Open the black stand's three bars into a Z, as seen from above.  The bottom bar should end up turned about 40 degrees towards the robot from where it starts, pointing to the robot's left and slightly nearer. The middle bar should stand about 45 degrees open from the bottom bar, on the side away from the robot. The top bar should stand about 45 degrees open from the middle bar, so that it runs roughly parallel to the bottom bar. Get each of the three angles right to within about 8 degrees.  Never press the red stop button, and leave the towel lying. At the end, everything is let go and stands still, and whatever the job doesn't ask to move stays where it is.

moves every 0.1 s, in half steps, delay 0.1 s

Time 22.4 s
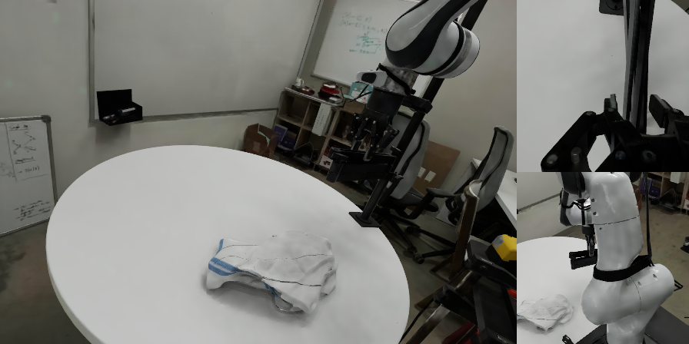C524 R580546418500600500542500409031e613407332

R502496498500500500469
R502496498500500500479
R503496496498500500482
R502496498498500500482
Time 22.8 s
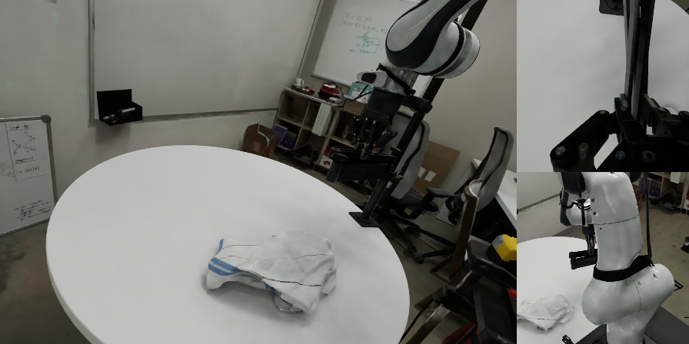C524 R580546418500600500542500409018e613407332

R502496498498500500482
R502496498
R502496498
R502496498
R502496498
R510496484498496500490
R517496469498490500490
R529496447498482500490
R540496427498474500490
R559496404498462498490
R577496383495452497490
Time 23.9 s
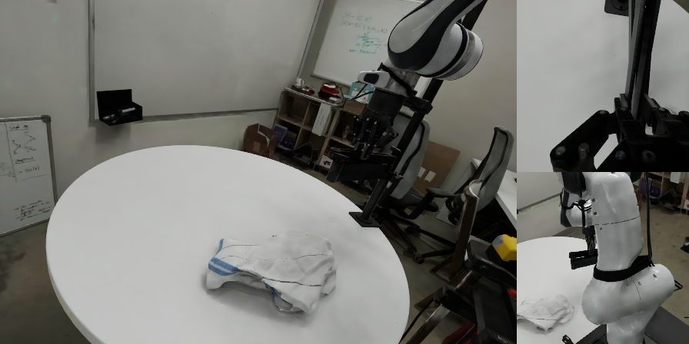C524 R580546417498600503550504413019e615406331

R593496378493446494490
R605496379491442494490
R613496387491442492490
R620496392491442492490
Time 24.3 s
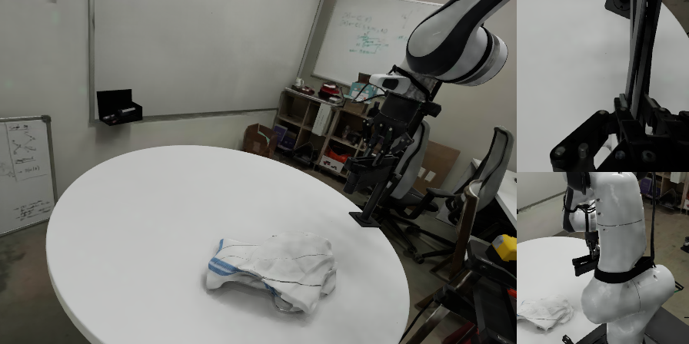C524 R586546409497600504570504429019e619402327

R628496402491444492490
R635496409493444493490
R641496421493446493490
R646496428493446493490
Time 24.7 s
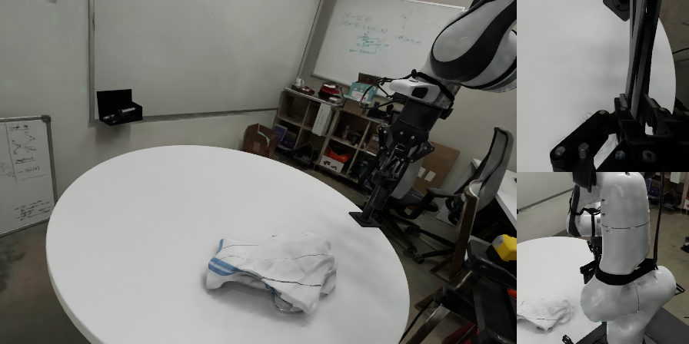C524 R595546401497600503587504451019e624399324

R635496440493456493490
R622496452495468493490
R583496464495482493490
R548496475495492493490
